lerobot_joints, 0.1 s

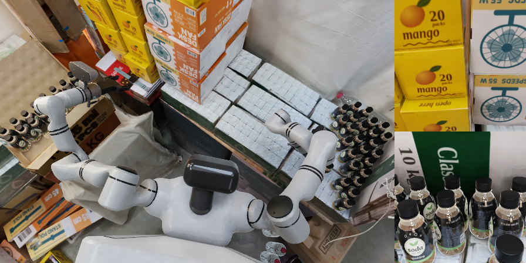R joints 64 78 -158 -66 -113 -110 332, 273 -478 59, -28 -77 -57, -94 35 0, 64. L joints -13 -74 43 85 98 92 -147, 426 411 226, 74 -34 -58, -40 -92 1, 64. Camera -85 -4 1073, 38 7 -92, 19 -98 0
{"right_j1.pos": 63.8, "right_j2.pos": 77.6, "right_j3.pos": -158.2, "right_j4.pos": -66.2, "right_j5.pos": -112.6, "right_j6.pos": -109.8, "right_j7.pos": 331.6, "right_grip.pos": 100, "left_j1.pos": -12.7, "left_j2.pos": -73.9, "left_j3.pos": 42.7, "left_j4.pos": 84.5, "left_j5.pos": 98.4, "left_j6.pos": 92.4, "left_j7.pos": -147.5, "left_grip.pos": 100}

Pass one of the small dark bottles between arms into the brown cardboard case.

{"right_j1.pos": 62.8, "right_j2.pos": 77.2, "right_j3.pos": -158.6, "right_j4.pos": -66.5, "right_j5.pos": -113.2, "right_j6.pos": -108.7, "right_j7.pos": 331.3, "right_grip.pos": 100, "left_j1.pos": -12.7, "left_j2.pos": -73.9, "left_j3.pos": 42.7, "left_j4.pos": 84.5, "left_j5.pos": 98.4, "left_j6.pos": 92.4, "left_j7.pos": -147.5, "left_grip.pos": 100}
